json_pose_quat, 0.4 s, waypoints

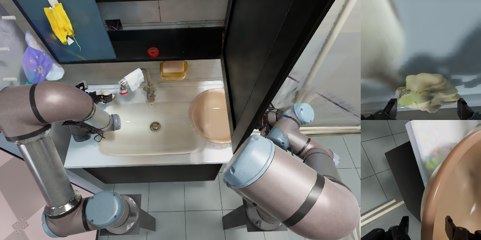R 380 -277 78, 33 40 -85, 30 81 50, 58. L 614 462 35, 73 -18 -66, 24 97 0, 88. Camera -98 32 1008, 48 1 -88, -2 -100 -2
{"right": {"position": [0.380, -0.277, 0.078], "rotation": [0.126, 0.190, 0.944, 0.240], "gripper": 0.058}, "left": {"position": [0.614, 0.462, 0.035], "rotation": [0.411, 0.109, 0.904, -0.049], "gripper": 0.088}}

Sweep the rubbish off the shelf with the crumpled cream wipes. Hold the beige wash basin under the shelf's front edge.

{"right": {"position": [0.382, -0.274, 0.074], "rotation": [0.126, 0.189, 0.944, 0.241], "gripper": 0.018}, "left": {"position": [0.616, 0.462, 0.031], "rotation": [0.417, 0.109, 0.901, -0.048], "gripper": 0.048}}
